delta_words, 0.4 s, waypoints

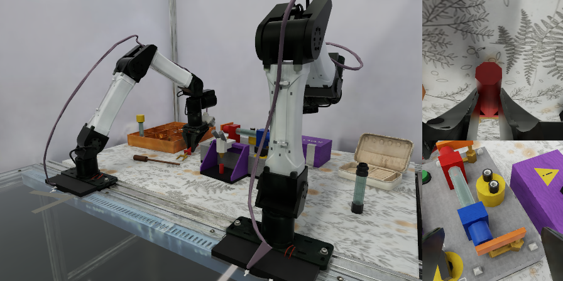R 226 140 890, -44 18 88, 89 1 45, 92. L -78 323 1097, 5 99 11, 86 2 -51, 17. Camera 350, 0 26 97, 100 1 0

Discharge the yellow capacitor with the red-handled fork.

R right 0 tipaway 0 L right 18 down 8 away 14 tipaway 4 cw 2 tipright 4 close 17
